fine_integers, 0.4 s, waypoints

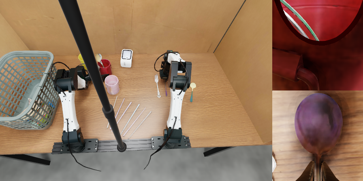R 452 -300 13, -1 0 -100, -4 -100 0, 8. L 541 156 31, 57 -81 -15, -82 -58 2, 89. Camera -181 -49 852, 55 -3 -84, -4 -100 1
45232,-29957,1305,31399,-625,-123,846,54124,15639,3070,17920,-9061,15198,8939

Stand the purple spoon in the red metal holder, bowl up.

45165,-29784,8916,31467,-577,-282,0,54129,15643,3077,17918,-9075,15208,8400
